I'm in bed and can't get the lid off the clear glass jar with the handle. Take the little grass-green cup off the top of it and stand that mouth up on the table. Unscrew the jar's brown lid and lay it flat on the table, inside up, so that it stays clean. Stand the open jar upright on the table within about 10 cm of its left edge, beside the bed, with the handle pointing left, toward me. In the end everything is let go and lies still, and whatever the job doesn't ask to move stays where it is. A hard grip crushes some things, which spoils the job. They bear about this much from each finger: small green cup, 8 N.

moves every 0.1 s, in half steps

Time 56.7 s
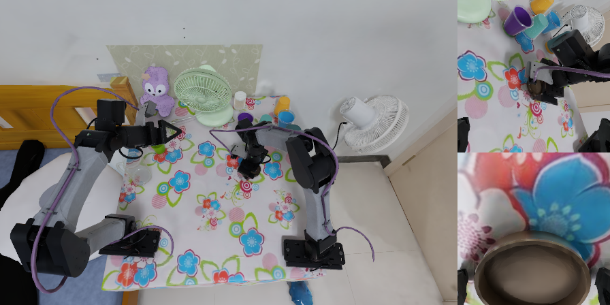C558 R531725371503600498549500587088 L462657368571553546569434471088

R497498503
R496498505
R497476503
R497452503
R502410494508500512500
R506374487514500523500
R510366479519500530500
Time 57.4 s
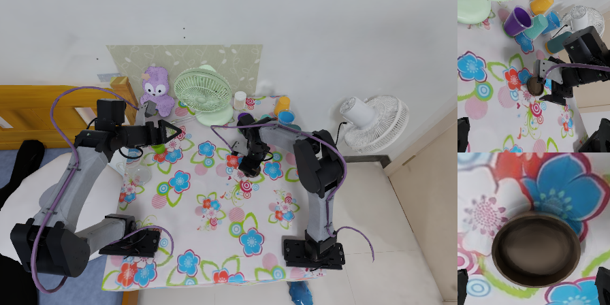C558 R531714370498600502549499587088 L462657368571553546569434470089

R511380475516500530500
R509434481509498521500
R503474487501496511500
R499496492498496506500
R500498494498496506500
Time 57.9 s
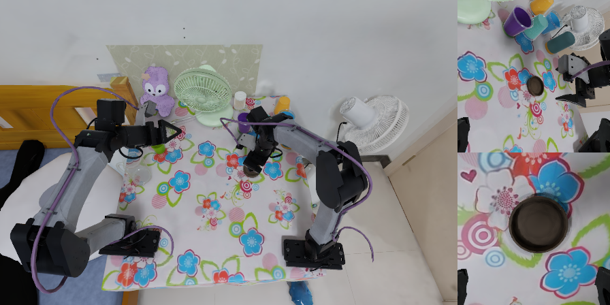C558 R532703368490599508550499586088 L462657368571553546569434470089

R500496497500496506500
R500496497500496506500
R500496500
R499492502
R499492504
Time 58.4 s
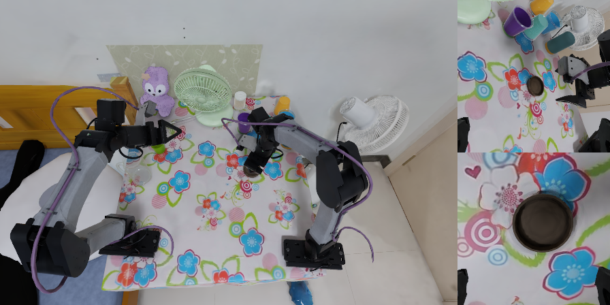C558 R532703367488599506549501587088 L462657368571553546569434470089

R497492503
R499494504
R500496503
hold
hold
